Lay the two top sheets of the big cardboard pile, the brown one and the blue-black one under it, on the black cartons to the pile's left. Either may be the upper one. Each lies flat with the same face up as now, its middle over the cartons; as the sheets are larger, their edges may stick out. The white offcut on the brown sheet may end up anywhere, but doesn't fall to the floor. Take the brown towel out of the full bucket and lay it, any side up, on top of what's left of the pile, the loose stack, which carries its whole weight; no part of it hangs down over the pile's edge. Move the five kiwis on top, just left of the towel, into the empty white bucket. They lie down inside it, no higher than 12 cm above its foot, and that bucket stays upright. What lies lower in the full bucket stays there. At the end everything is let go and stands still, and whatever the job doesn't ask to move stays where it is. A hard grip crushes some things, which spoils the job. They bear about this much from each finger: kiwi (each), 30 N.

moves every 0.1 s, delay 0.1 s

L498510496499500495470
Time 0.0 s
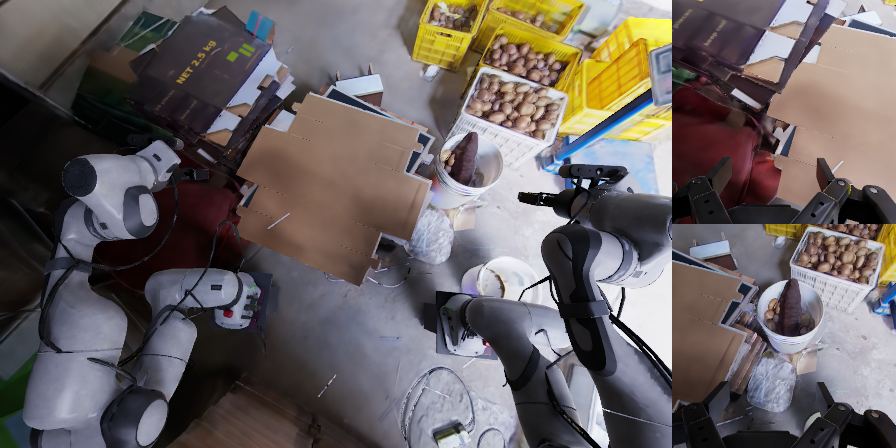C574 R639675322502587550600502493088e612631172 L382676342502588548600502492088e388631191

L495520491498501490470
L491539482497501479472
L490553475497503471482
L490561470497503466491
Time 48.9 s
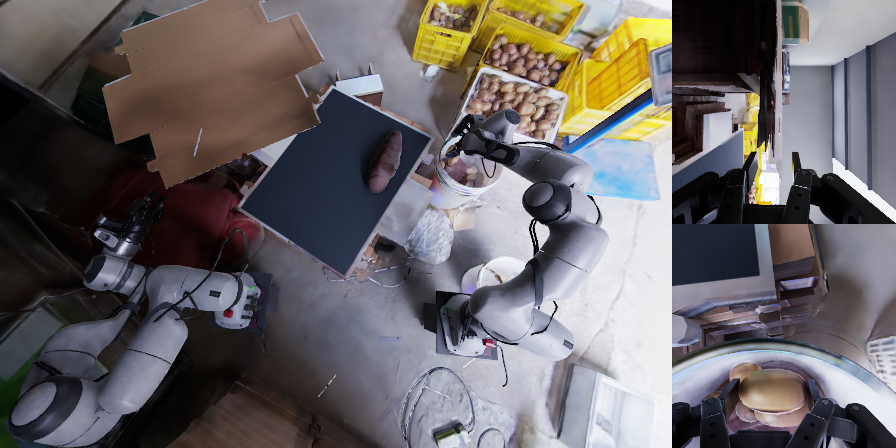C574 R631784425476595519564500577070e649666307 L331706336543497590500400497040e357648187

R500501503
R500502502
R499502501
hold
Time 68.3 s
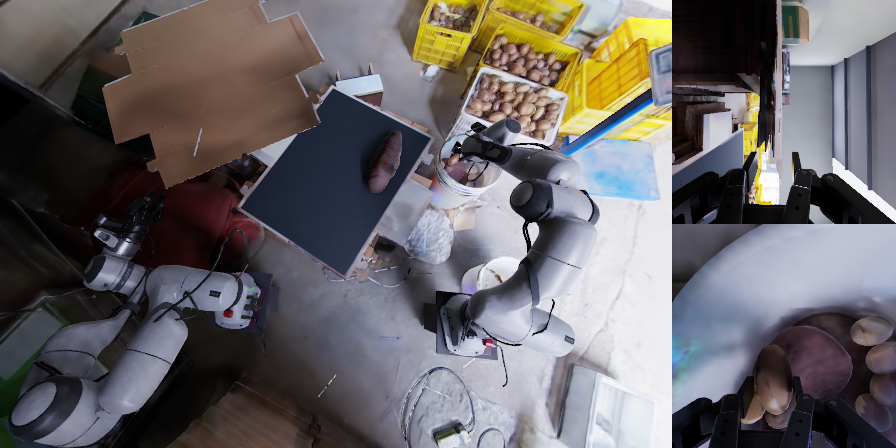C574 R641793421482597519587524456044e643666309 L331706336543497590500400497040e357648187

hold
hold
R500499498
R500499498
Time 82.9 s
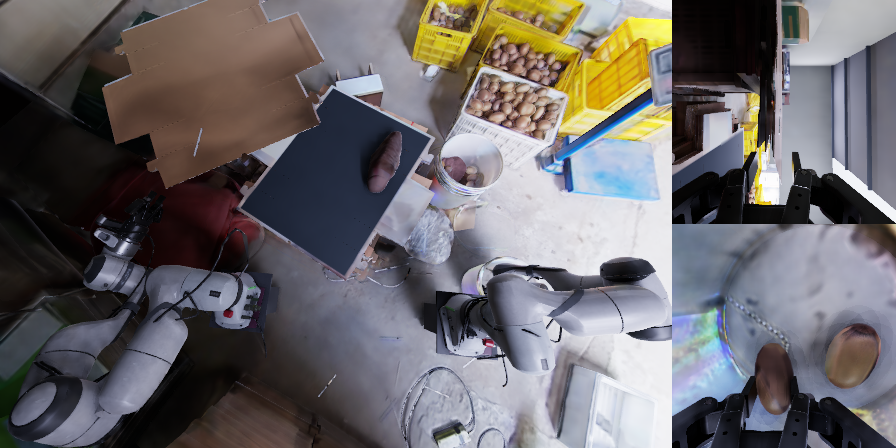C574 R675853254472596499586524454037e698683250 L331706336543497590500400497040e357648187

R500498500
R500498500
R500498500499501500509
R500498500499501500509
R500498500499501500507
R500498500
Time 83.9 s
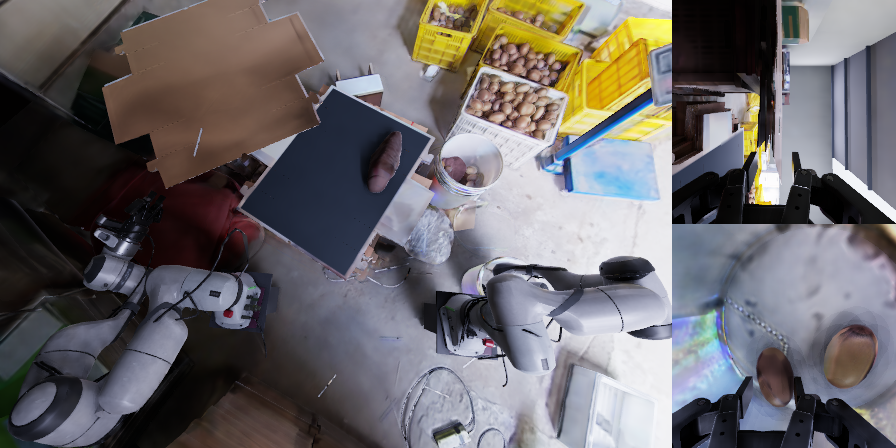C574 R675853254473596499585524454046e698683251 L331706336543497590500400497040e357648187

R498499499
hold
R499491500
R500483500
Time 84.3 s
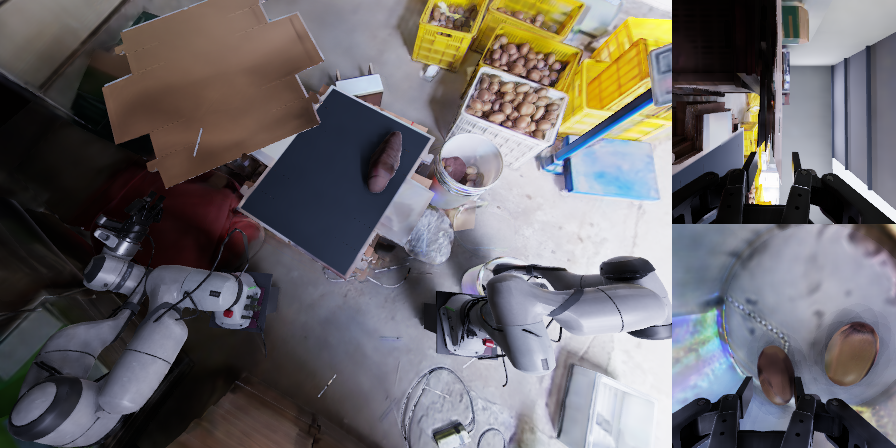C574 R675853254473596499585524453046e698681251 L331706336543497590500400497040e357648187

R500460500
R501440501
R500419501
R499404502
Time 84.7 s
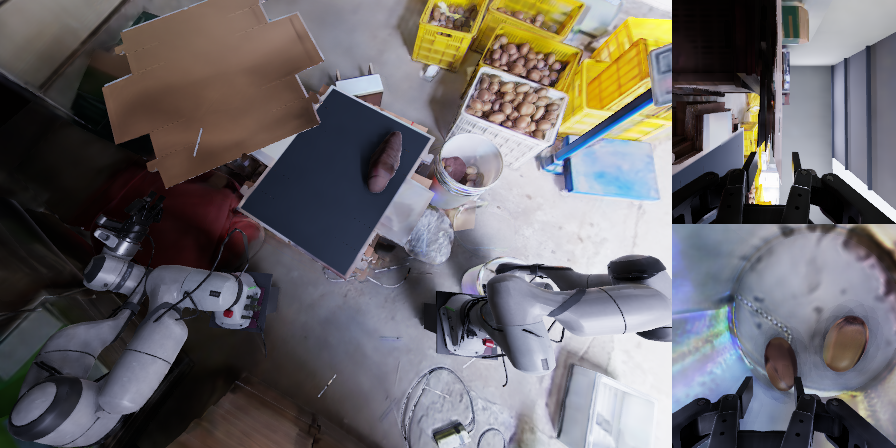C574 R675844253473596498585523453046e697673251 L331706336543497590500400497040e357648187

R496395503
R495391503
R494390503500501503500
R494390503500503502500
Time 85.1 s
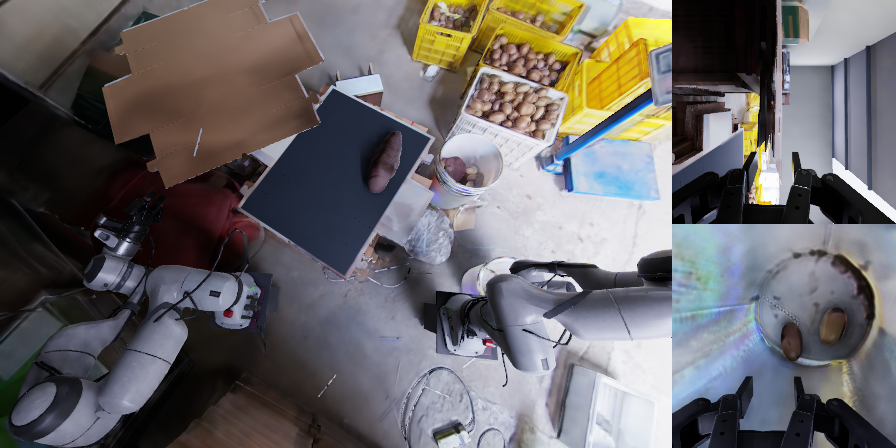C574 R676818253473596498585523453046e688646249 L331706336543497590500400497040e357648187

R492394515499506502520
R489398527498509501520
R484416549497510500517
R480432566496511500508
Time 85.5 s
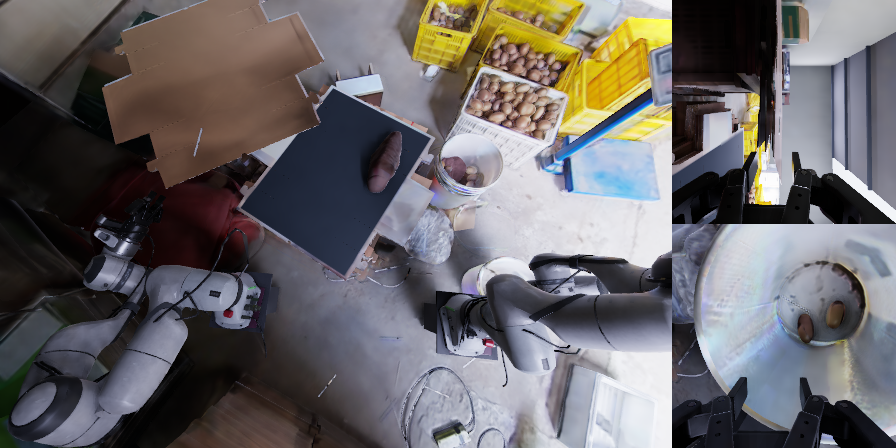C574 R674791258471596499581524446062e666619247 L331706336543497590500400497040e357648187

R477452580496511500500
R476467586496511500500
R477477588497512501500
R479482590497512502500
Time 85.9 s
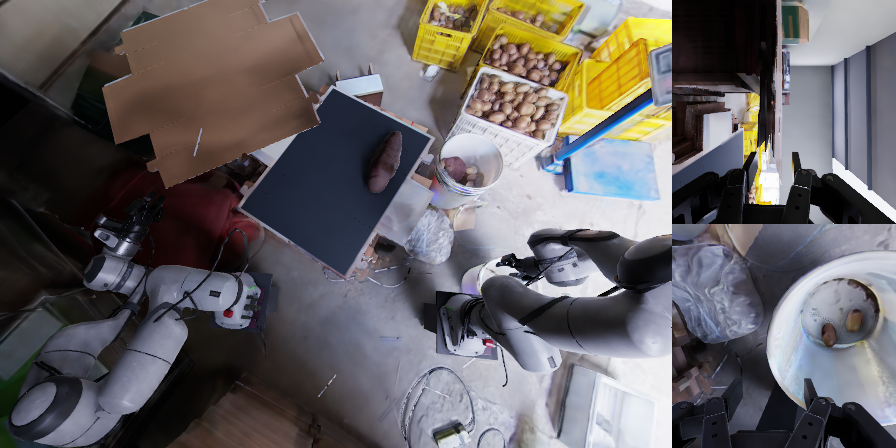C574 R665776283472596497574520435066e645608252 L331706336543497590500400497040e357648187

R482484593497513503500
R483484596497513503500
R483486598497513503500
R481488599497513504500
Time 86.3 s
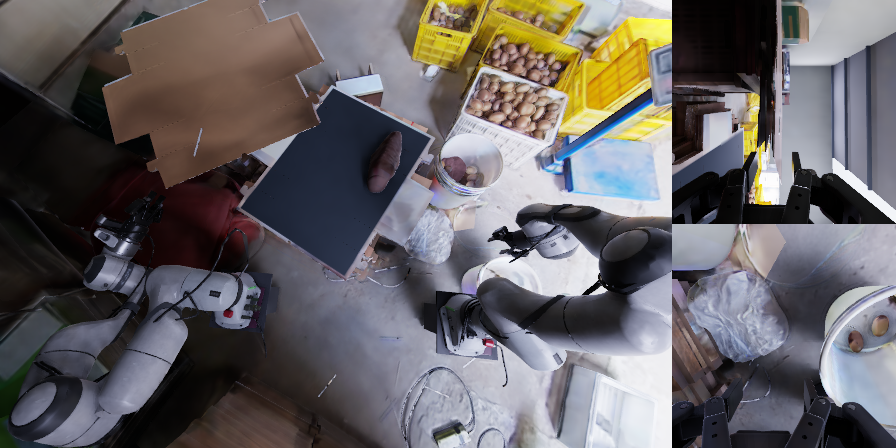C574 R659770305472596497566517427066e640608257 L331706336543497590500400497040e357648187

R481490599497513504500
R482491599496512505500
R483493598495512504500
R484494598495512504500
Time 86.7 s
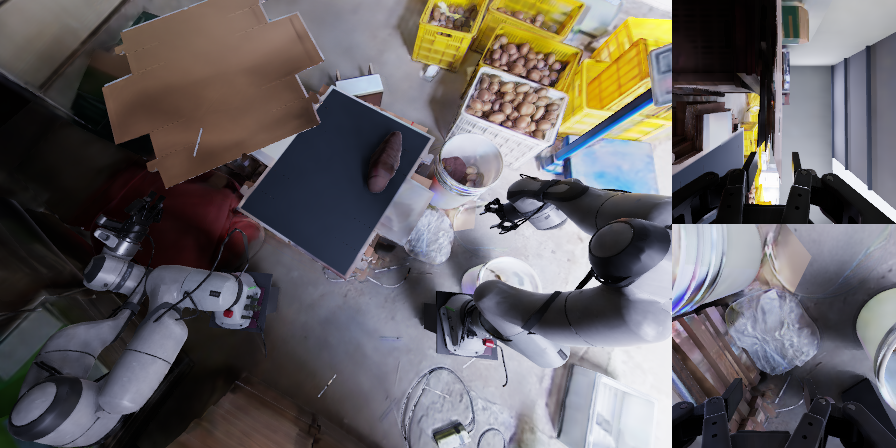C574 R649764335470595499554516418066e639611265 L331706336543497590500400497040e357648187

R487498597494513504500
R490501596494514504500
R494505595493516504500
R496509595492517503500
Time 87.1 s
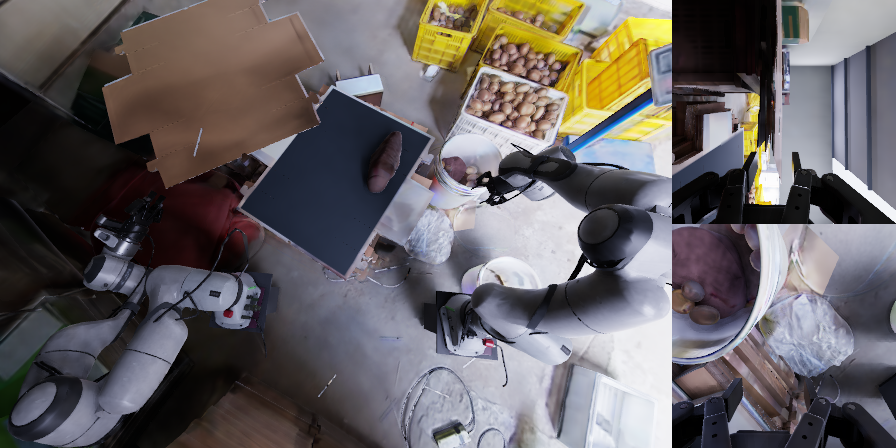C574 R641760361468595500541514410066e641618276 L331706336543497590500400497040e357648187

R499515594492518503500
R501520593491520503500
R501532582491518503500
R501543571492516502500
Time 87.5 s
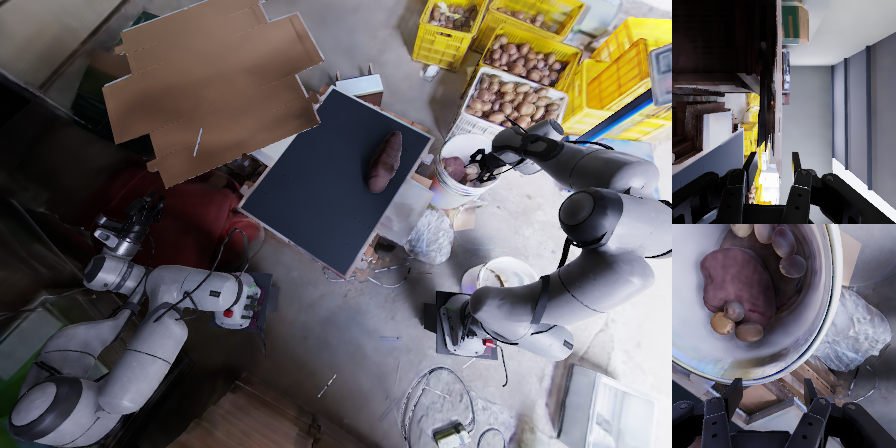C574 R636761383466594500525510404066e642627287 L331706336543497590500400497040e357648187

R501553550494511501500
R500558533495507501500
R505545520497504500500
R511530515
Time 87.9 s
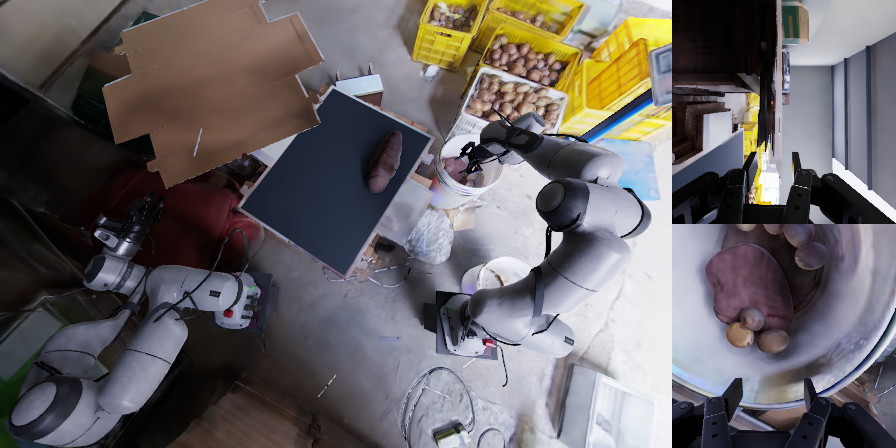C574 R631772395463593499514504401066e642640298 L331706336543497590500400497040e357648187

R516516513
R518508512
R517506510
R515507508
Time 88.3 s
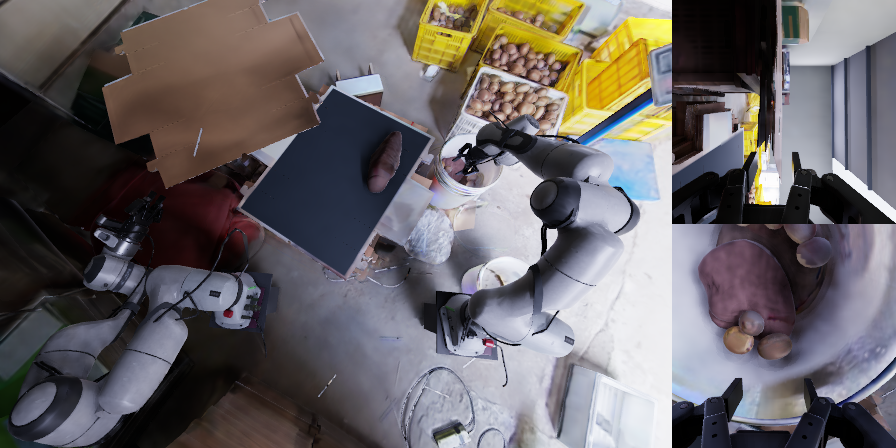C574 R631776397463593499512504401066e642644301 L331706336543497590500400497040e357648187

R512508506
R508508504
R504506502
R501502500
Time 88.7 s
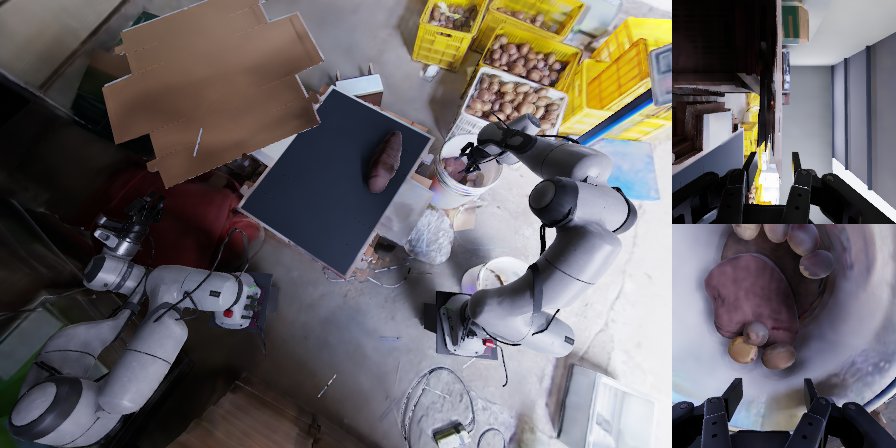C574 R634778399465594499512504401066e642646302 L331706336543497590500400497040e357648187

hold
R499496499
R499496498
R499496497
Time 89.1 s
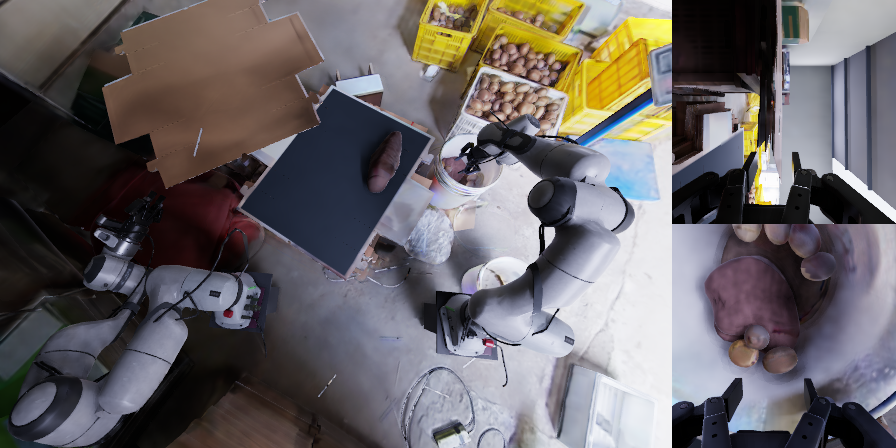C574 R635778399465594500512504401066e643647302 L331706336543497590500400497040e357648187

R498497497
R498497497
R498497498
R499497498
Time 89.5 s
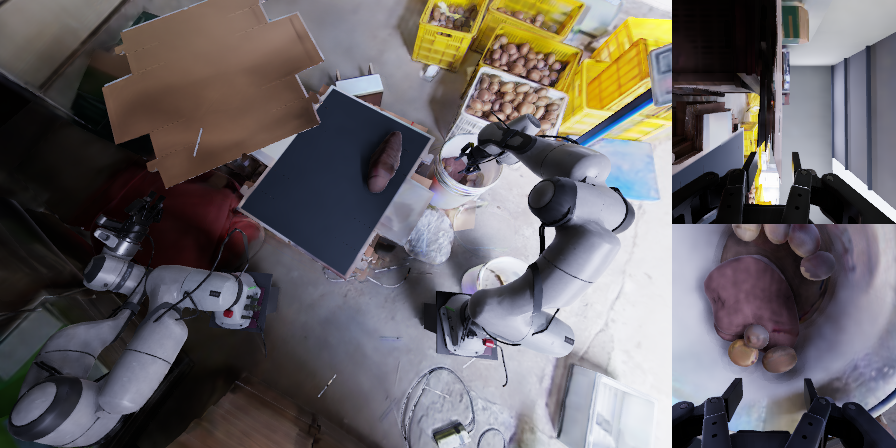C574 R634778399464593499512504401066e643647302 L331706336543497590500400497040e357648187

R500498498
R500498498
R500499498
R500499498
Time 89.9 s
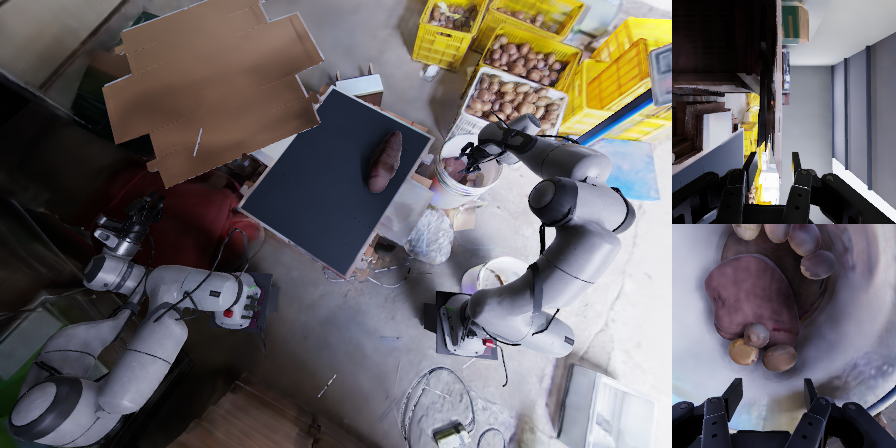C574 R634778399464593499512504401066e643647302 L331706336543497590500400497040e357648187

R500500498
R500500498
R500500498
R496507498501495498500
R493513498502491497500
R487524499505484494500
R483534501508479492500
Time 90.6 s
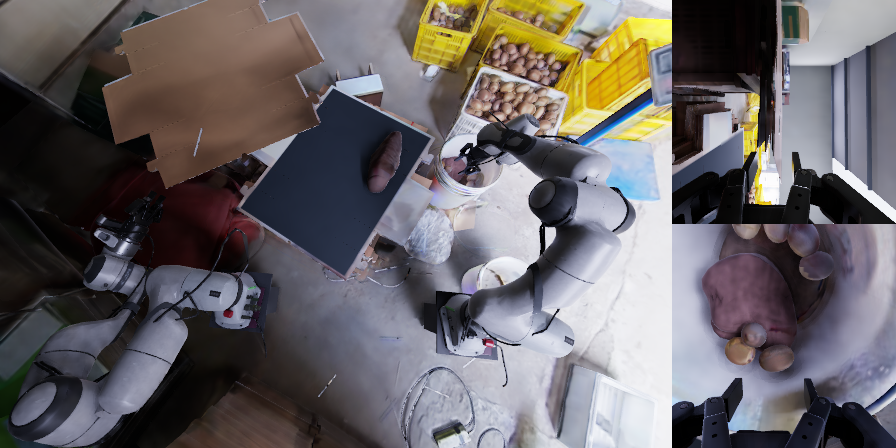C574 R634779398466594497516503401066e643647302 L331706336543497590500400497040e357648187

R482541505508482493500
R483545506507487495500
R489544507505492497500
R495541508504495498500
